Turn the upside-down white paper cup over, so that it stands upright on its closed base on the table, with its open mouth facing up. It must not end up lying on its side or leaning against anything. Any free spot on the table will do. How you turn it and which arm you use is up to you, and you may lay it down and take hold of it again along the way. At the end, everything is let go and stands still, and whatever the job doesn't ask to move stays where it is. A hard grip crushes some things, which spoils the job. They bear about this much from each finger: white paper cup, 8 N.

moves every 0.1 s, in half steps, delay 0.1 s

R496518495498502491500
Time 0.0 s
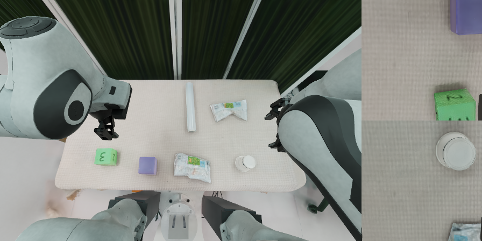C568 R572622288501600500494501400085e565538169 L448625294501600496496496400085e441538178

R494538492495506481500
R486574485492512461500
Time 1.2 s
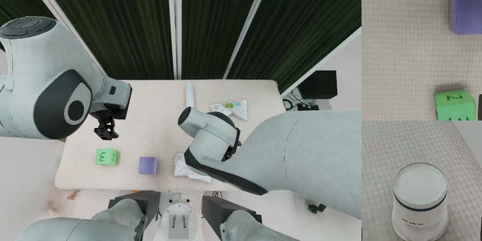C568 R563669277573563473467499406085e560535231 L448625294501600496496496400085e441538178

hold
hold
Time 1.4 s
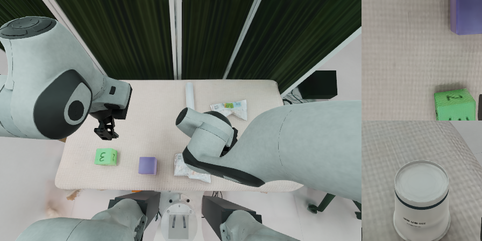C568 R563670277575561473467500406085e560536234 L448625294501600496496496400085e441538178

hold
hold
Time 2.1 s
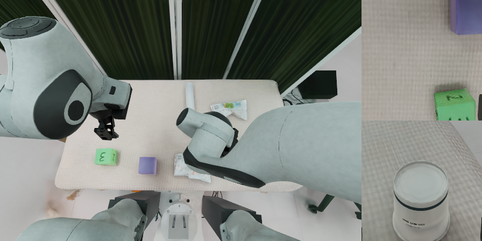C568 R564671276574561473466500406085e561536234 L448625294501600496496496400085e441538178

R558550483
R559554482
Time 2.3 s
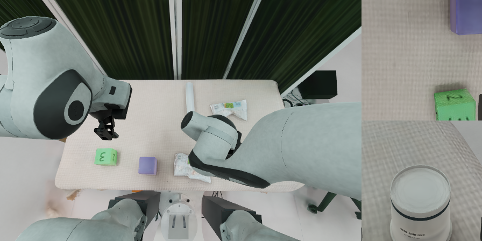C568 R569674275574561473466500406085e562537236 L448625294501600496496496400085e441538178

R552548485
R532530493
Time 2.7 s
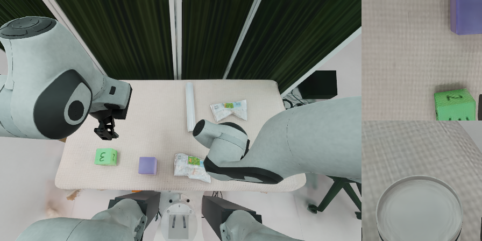C568 R578683271574561473466500406085e566539241 L448625294501600496496496400085e441538178

R503504500
hold
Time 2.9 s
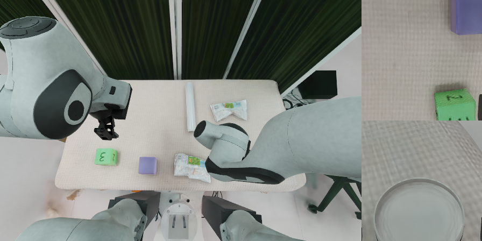C568 R579683271574561473466500406085e566539241 L448625294501600496496496400085e441538178

hold
R500504503500500500478
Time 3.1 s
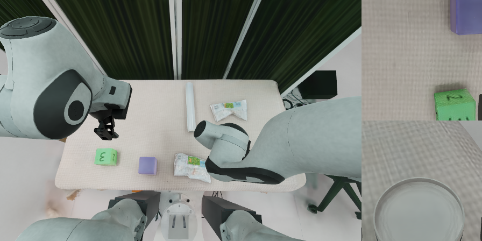C568 R579683271574561473466500406085e566539241 L448625294501600496496496400085e441538178

R501506502500500500478
R501508502500500500481
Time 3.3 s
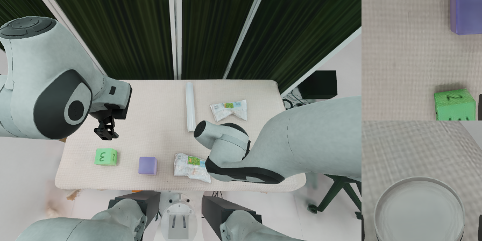C568 R579684271574561473466500406082e566539241 L448625294501600496496496400085e441538178

R501508502499500498490
R500506503
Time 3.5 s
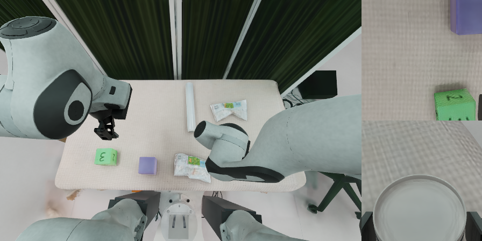C568 R579684271574561473466500406064e566539242 L448625294501600496496496400085e441538178

R501506502
R501504502
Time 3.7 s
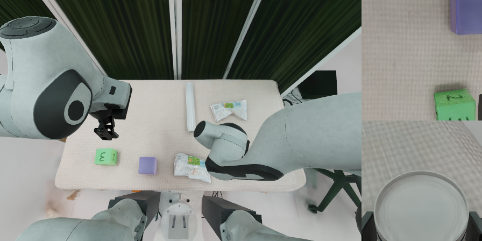C568 R579685271574561473466499406063e567540244 L448625294501600496496496400085e441538178

R500506500
R500508500
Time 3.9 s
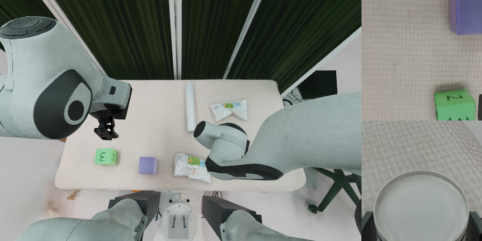C568 R579685271575561473466499406063e567540244 L448625294501600496496496400085e441538178

R500500500
R500500500
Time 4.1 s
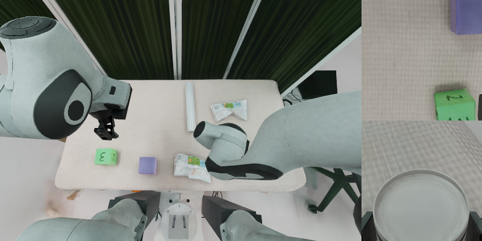C568 R579686271575561473466499406063e567541244 L448625294501600496496496400085e441538178

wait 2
R504488502503500510500
R506474505506500518500
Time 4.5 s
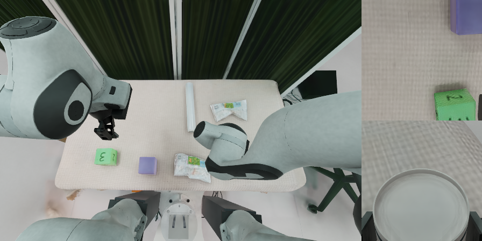C568 R579686271575561473466499406063e567541244 L448625294501600496496496400085e441538178

R517468509513500536500
R520472510516498546500
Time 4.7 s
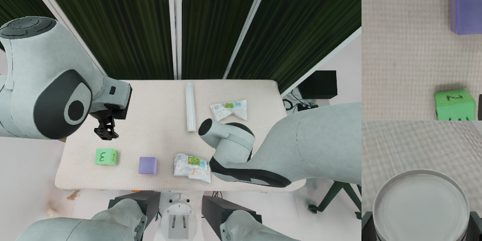C568 R580683273568569475466499406063e566536234 L448625294501600496496496400085e441538178

R523484510518498552500
R525488509515498549500
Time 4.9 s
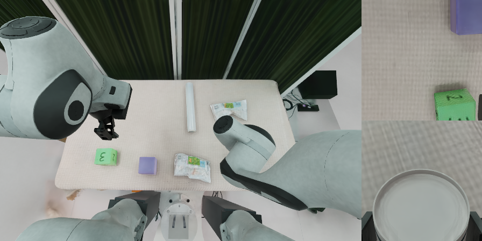C568 R581681274558579479467500406063e564533224 L448625294501600496496496400085e441538178

R516496511515500552500
R520498512515500552500
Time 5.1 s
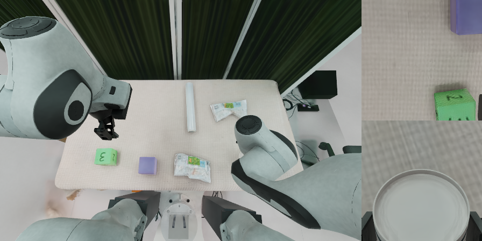C568 R584679276539591486467499405063e562531212 L448625294501600496496496400085e441538178

R520500512516498551500
R514504512516498551500
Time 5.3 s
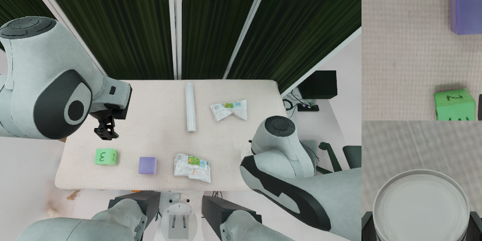C568 R586679277526596490467499405063e562530209 L448625294501600496496496400085e441538178

R511506514516498553500
R512508519517498555500
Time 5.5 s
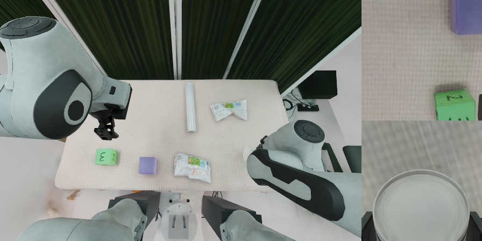C568 R589679278509600496468499405063e566530208 L448625294501600496496496400085e441538178

R513512523519498556500
R516514523521498560500
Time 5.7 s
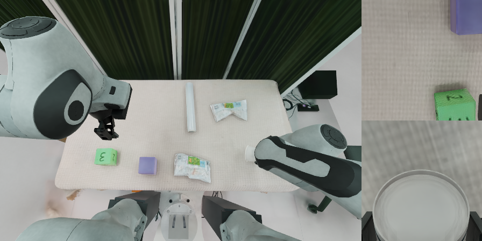C568 R590680280489599502469498405063e571530209 L448625294501600496496496400085e441538178

R517518525524498563500e537514583
R519520528525500564500e535524607
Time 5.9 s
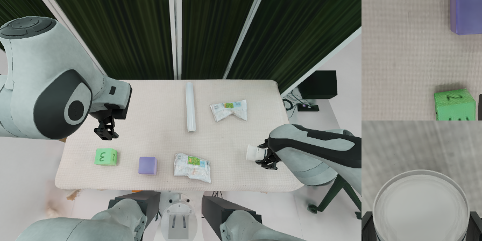C568 R591681281472596507469497405063e575531214 L448625294501600496496496400085e441538178

R519526531524500560500e536536624
R521530530521498550500e538546627
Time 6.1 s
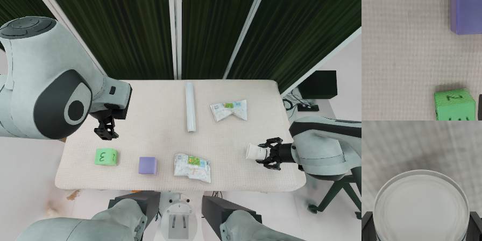C568 R592683282457589512469497405063e577532220 L448625294501600496496496400085e441538178

R509530518512498531500
R497526512508498519500
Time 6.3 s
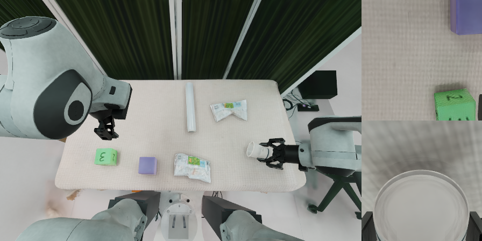C568 R595686284440578518470499405063e581537234 L448625294501600496496496400085e441538178

R498516507503500508500
R500512503
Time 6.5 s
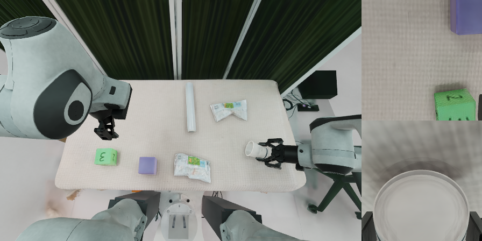C568 R595689286434573520470499405063e584541241 L448625294501600496496496400085e441538178

R498504504
R498500504
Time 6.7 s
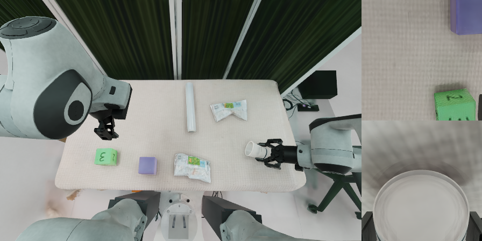C568 R595690286434573520470499405063e584542243 L448625294501600496496496400085e441538178

hold
hold
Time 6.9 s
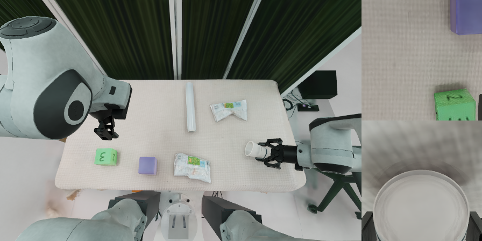C568 R595690286434573520470499405063e584542243 L448625294501600496496496400085e441538178

hold
R498500501501500502522
R498500501500500500522
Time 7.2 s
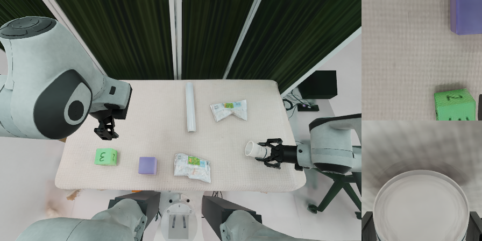C568 R595690286434572520470499405064e584542243 L448625294501600496496496400085e441538178

R500498500497500490519
R500498500494500479511
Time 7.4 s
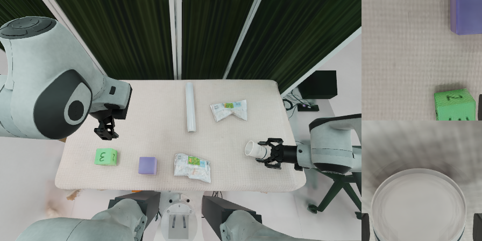C568 R595690286434572520470499405074e584542243 L448625294501600496496496400085e441538178

R493490501488500461500
R492488499485500451500
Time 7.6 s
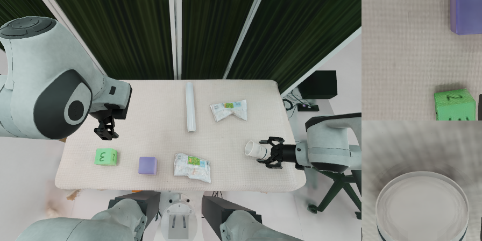C568 R596690286442580518470500405085e581539239 L448625294501600496496496400085e441538178

R493488498481500444500
R492490493481500446500
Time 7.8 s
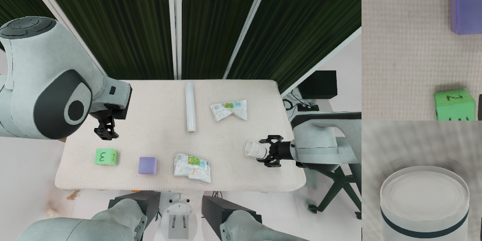C568 R596689287455588514470500405085e578536234 L448625294501600496496496400085e441538178

R498494494481500446500
R498490497481500446500
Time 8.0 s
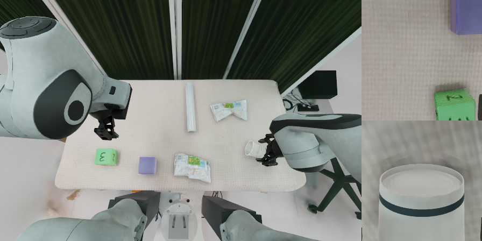C568 R595688286478597507470500405085e574534228 L448625294501600496496496400085e441538178

R500490497481500444500
R503490498481500436500
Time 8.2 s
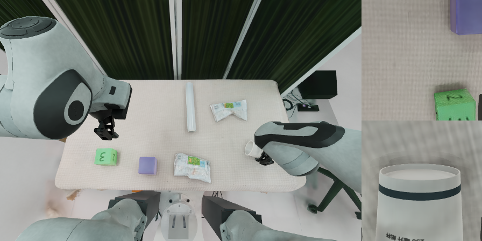C568 R594688286488599503470499405085e573533226 L448625294501600496496496400085e441538178

R498488501481500424500
R494490499478500410500
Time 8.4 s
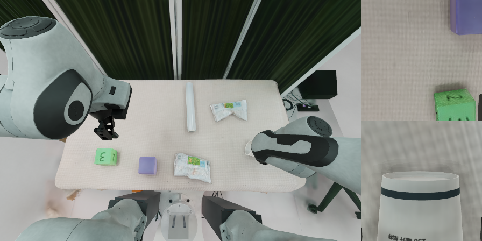C568 R595688286500600496470496405085e573533225 L448625294501600496496496400085e441538178

R503488500479500405500
R516486505483498399500e452514550
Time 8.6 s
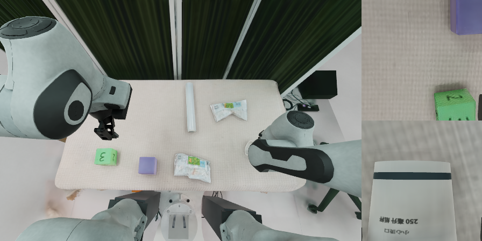C568 R592688285513599489470493405085e572533226 L448625294501600496496496400085e441538178

R521484511488498410500e451516551
R521484517496496430500e457516546
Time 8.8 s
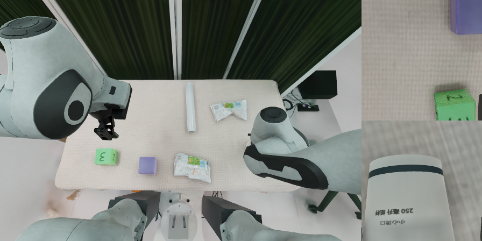C568 R592687284534592482469493405085e569534229 L448625294501600496496496400085e441538178

R514488517501498462500e477510526
R506498505501500492500
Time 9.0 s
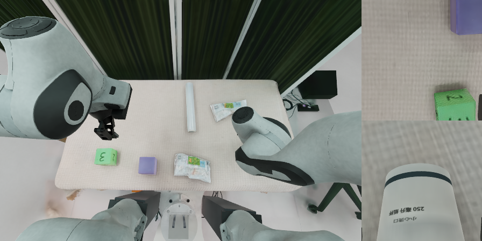C568 R593686286554582482470499405085e565535233 L448625294501600496496496400085e441538178

R509498498
hold
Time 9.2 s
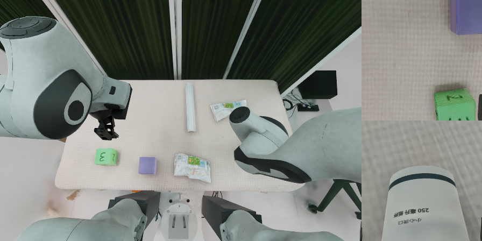C568 R594686286555581482469499405085e565536234 L448625294501600496496496400085e441538178

R496500498
hold
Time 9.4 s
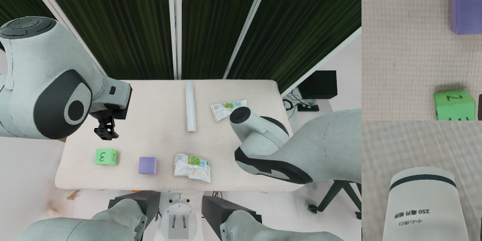C568 R594686286555581482470499405085e565536234 L448625294501600496496496400085e441538178

hold
hold
